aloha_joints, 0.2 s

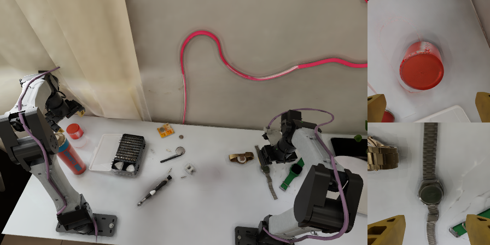R joints -8 91 61 -59 -1 -22, 269 -346 77, 3 1 -100, 24 -97 0, 55. L joints 24 116 96 -69 1 -34, 359 462 91, 2 -1 -100, 84 -54 3, 84. Camera -95 -19 878, 53 2 -85, 8 -100 2
[0.412, 2.021, 1.678, -1.210, 0.021, -0.588, 0.89, -0.141, 1.585, 1.070, -1.032, -0.018, -0.385, 0.58]

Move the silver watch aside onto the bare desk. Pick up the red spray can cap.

[0.424, 2.040, 1.706, -1.239, 0.008, -0.605, 0.88, -0.131, 1.600, 1.065, -1.040, -0.006, -0.402, 0.58]
